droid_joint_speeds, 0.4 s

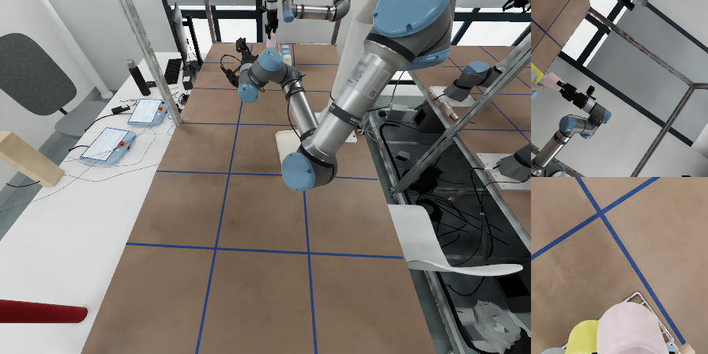R joints 85 -103 115 -97 133 40, 399 -739 235, 0 -1 -100, -55 -84 0, 63. L joints -50 -125 -117 2 -244 15, 484 54 490, 5 -99 9, 58 10 81, 87. Camera 377 1054 914, 3 -58 -82, -100 -4 -1

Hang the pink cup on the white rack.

[-0.10, -0.04, -0.10, 0.23, -0.01, 0.14, 0.54, 0.00, 0.00, 0.00, 0.00, 0.00, 0.00, 0.00]
